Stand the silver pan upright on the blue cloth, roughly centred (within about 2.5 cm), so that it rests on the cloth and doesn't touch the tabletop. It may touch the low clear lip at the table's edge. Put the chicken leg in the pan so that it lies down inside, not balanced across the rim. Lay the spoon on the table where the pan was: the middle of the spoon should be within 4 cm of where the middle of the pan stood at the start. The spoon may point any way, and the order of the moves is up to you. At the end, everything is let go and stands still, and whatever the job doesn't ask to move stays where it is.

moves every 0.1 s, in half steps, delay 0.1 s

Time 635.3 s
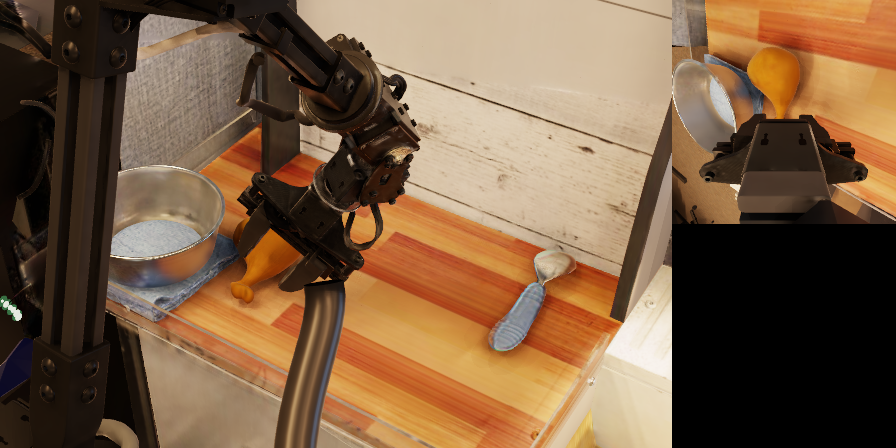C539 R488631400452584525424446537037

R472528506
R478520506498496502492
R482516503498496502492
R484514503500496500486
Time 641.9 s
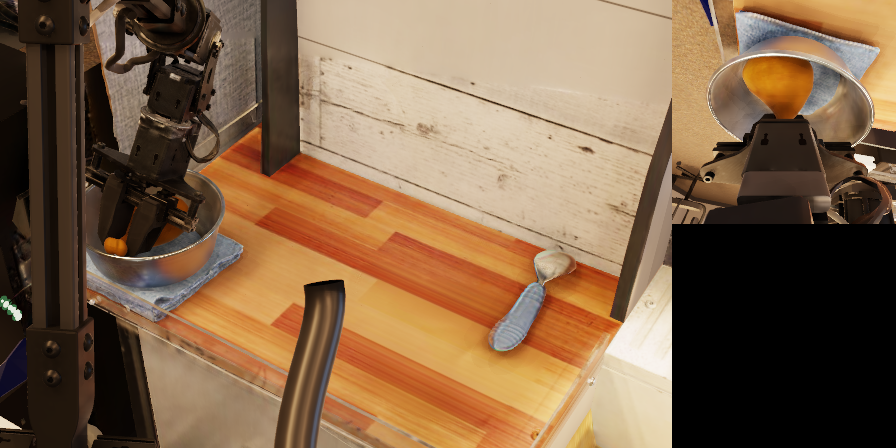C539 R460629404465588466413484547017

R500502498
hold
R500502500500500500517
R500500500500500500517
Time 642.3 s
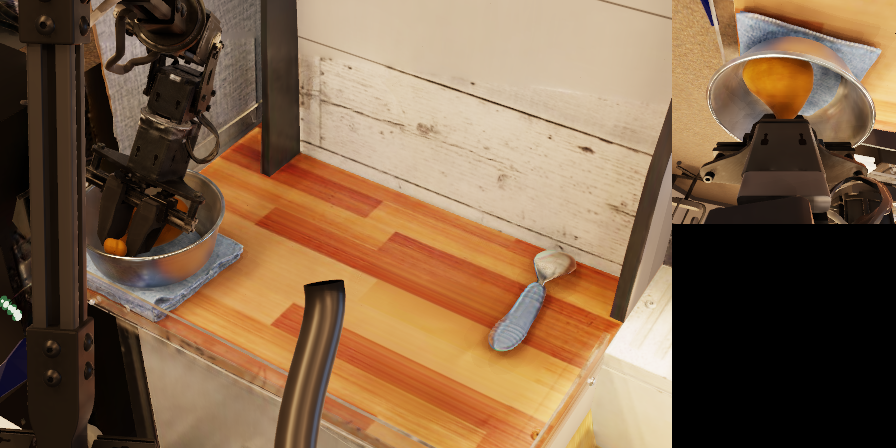C539 R460629404465588467413484547019

R500500500498500500513
hold
hold
hold
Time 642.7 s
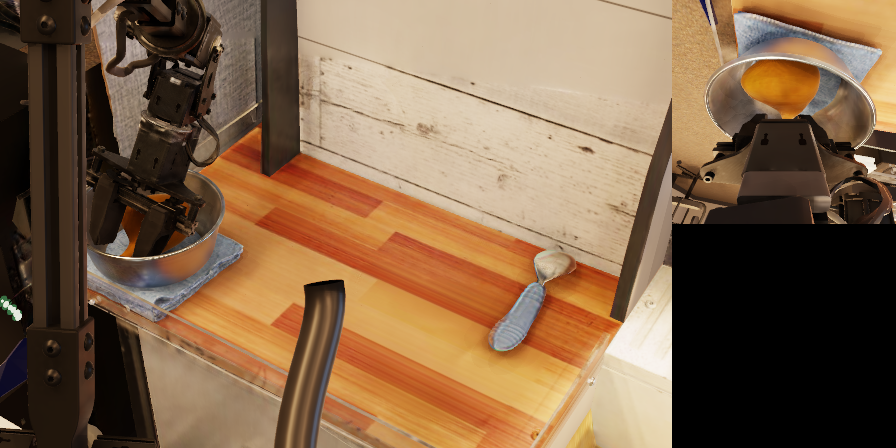C539 R460629404465587466413484547032

hold
R500474500
R500450500
R528438496504500496500
R556428496511502491500
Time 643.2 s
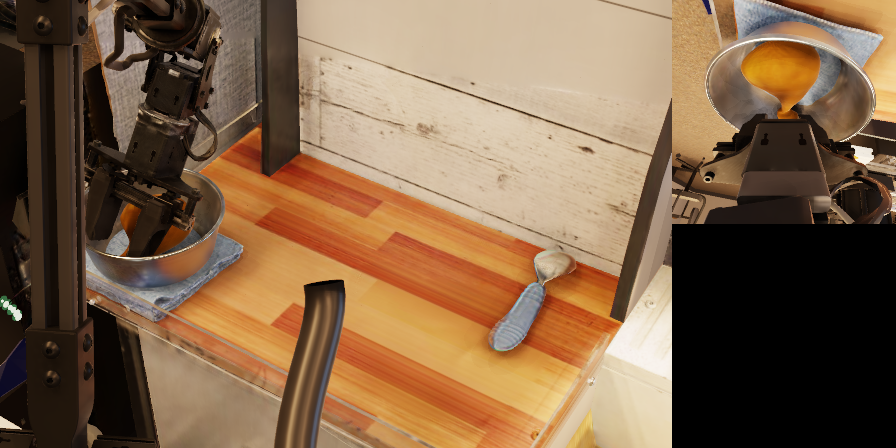C539 R460624402465586463412483545032

R572452492513502489500
R583480489511506489500
R583494487509504489500
R557496489505504492500
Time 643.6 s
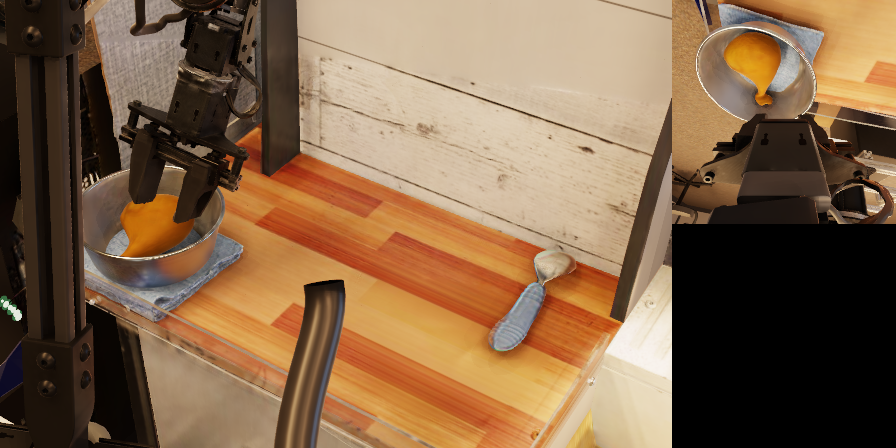C539 R473618401470590470412486545032

R557496489507504491500
R571496486509502489500
R585496485511504489500
R559496487507504491500
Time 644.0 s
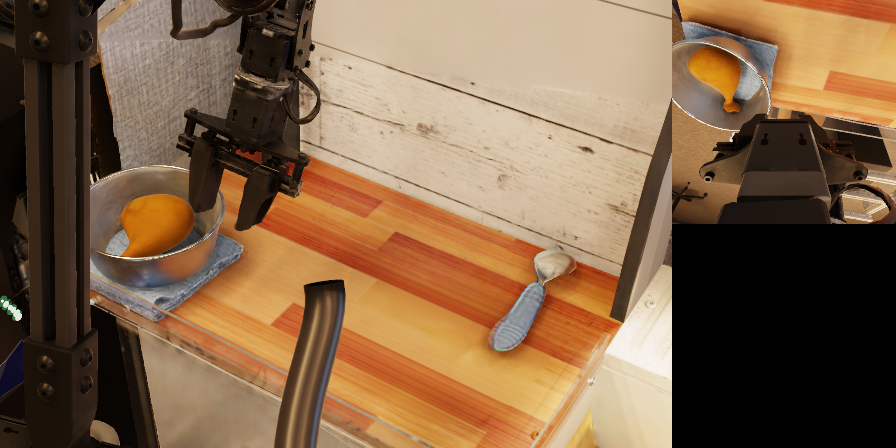C539 R485618400474593475411487544032

R557496485505504492505
R569496487509502489505
R583496485511506489500
R559494487507504491500
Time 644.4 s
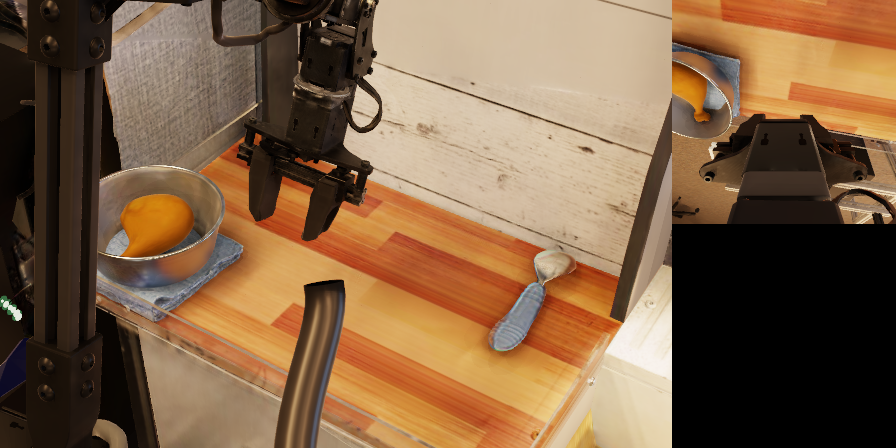C539 R497618397479596480411490545036

R559494487505504492500
R571496486509502489500
R585496483509504487500
R559496487505504492500
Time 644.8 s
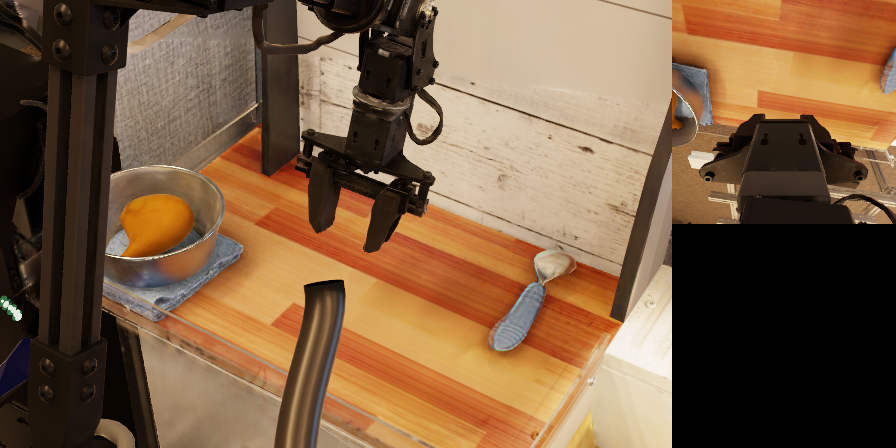C539 R507618395483597484411492544036

R557496487507504491500
R571498486509502489500
R587498481509504487500
R561500483503504492500
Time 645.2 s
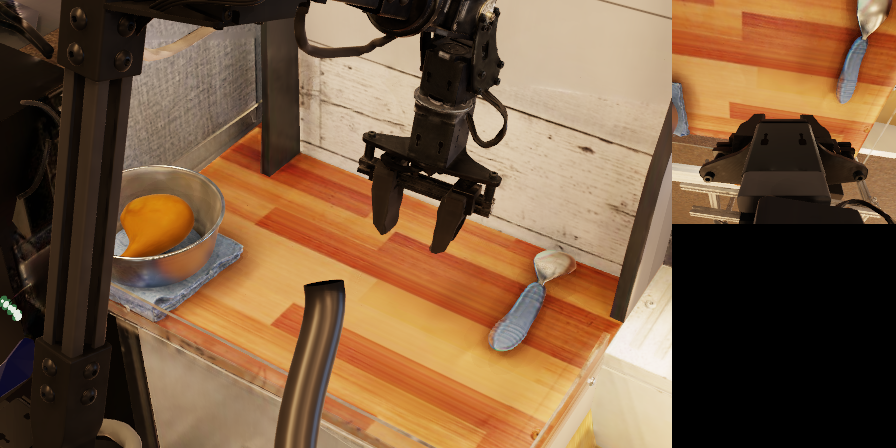C539 R519617393489599491411494544036

R557510485505504492500
R563518485507502489500
R567520481507504489500
R553514484503504492500
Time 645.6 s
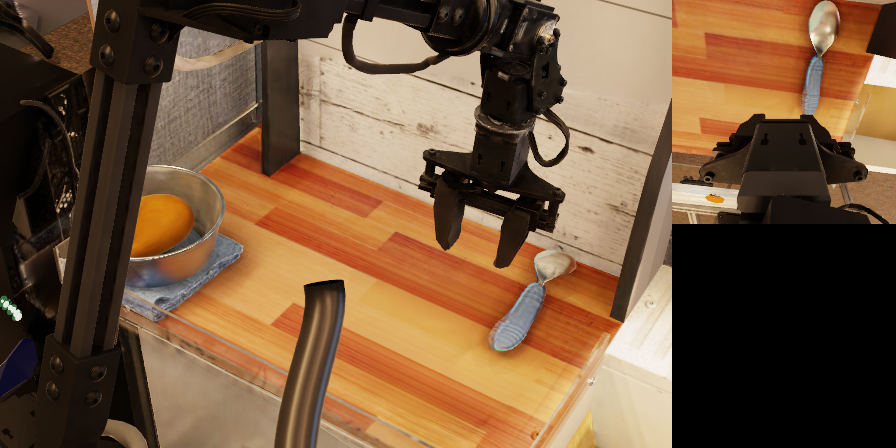C539 R529620392494600496411496545036

R531520488502504494500
R519526492
R511526491502500496500
R511522491
